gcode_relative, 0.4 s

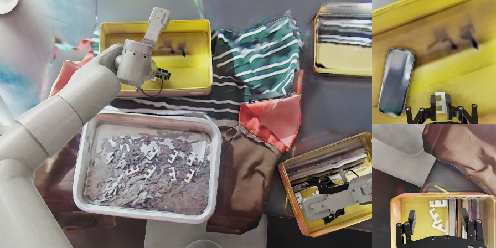R 214 -215 101, -17 37 -91, 91 41 0, 69. L 526 200 31, 28 -5 -96, -19 -98 0, 13. Camera 186 86 1000, 21 2 -98, 8 -100 0

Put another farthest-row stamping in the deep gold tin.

T1 G91 G1 X0.0 Y0.0 Z0.0 A0.0 B0.0 C0.0 S70.0
T2 G91 G1 X-0.1 Y0.4 Z8.8 A0.1 B0.0 C0.1 S28.4
